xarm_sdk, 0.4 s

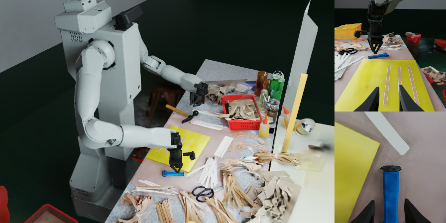R 488 -257 47, 11 4 -99, 31 -95 -1, 33. L 438 185 181, -10 -100 -1, -100 10 0, 22. Camera 884 -1516 1327, -28 78 -56, 94 34 0
right.set_servo_cartesian([487.8, -257.1, 47.1, -179.5, -6.8, 17.8])
right.set_gripper_position(311)
left.set_servo_cartesian([437.5, 185.1, 181.0, 170.0, -89.6, -85.4])
left.set_gripper_position(204)

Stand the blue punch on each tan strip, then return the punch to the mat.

right.set_servo_cartesian([497.7, -260.2, 70.6, -179.6, -8.3, 17.7])
right.set_gripper_position(321)
left.set_servo_cartesian([437.6, 185.1, 181.0, 172.9, -89.6, -88.3])
left.set_gripper_position(209)
